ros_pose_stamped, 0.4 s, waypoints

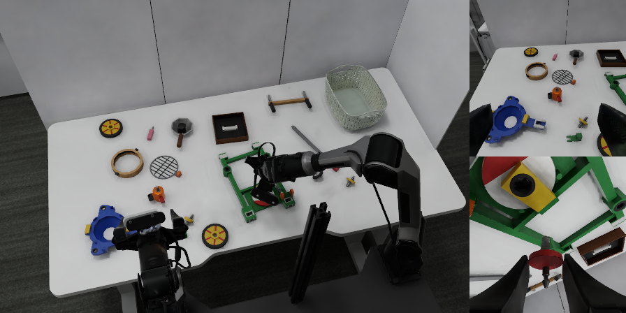R 302 -25 90, 55 -6 -83, 47 85 25, 31. L 116 309 264, 89 4 -45, 2 -100 -6, 100. Camera -433 230 1231, 57 -12 -81, -21 -98 0
right_pose: {position: {x: 0.3022, y: -0.0250, z: 0.0903}, orientation: {x: 0.273, y: 0.917, z: 0.052, w: 0.287}}
right_gripper: {position: 0.0311}
left_pose: {position: {x: 0.1161, y: 0.3087, z: 0.2642}, orientation: {x: -0.851, y: 0.009, z: -0.524, w: 0.031}}
left_gripper: {position: 0.1000}

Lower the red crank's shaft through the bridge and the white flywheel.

right_pose: {position: {x: 0.2741, y: -0.0133, z: 0.0801}, orientation: {x: 0.124, y: 0.954, z: 0.013, w: 0.273}}
right_gripper: {position: 0.0000}
left_pose: {position: {x: 0.1162, y: 0.3086, z: 0.2643}, orientation: {x: -0.851, y: 0.009, z: -0.524, w: 0.031}}
